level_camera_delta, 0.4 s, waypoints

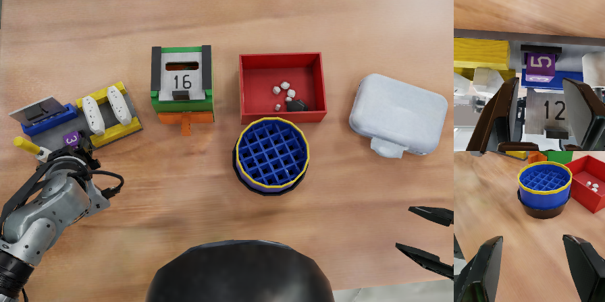R 250 533 28, -82 40 41, 48 10 87, 49. L -269 647 173, -29 73 63, -89 3 -45, 37. Camera 689, 0 97 25, 100 0 0

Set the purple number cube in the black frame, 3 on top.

R500500500500500500501 L520463453498462458501
